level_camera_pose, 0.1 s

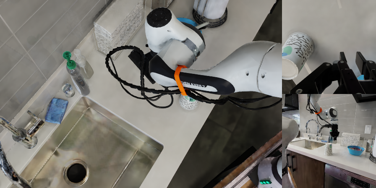R 89 927 497, 11 99 6, -61 2 79, 25. Camera 1062, 0 92 39, 100 0 0
R522732374511599506439502579025

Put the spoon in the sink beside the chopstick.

R526731388517598511441501581024
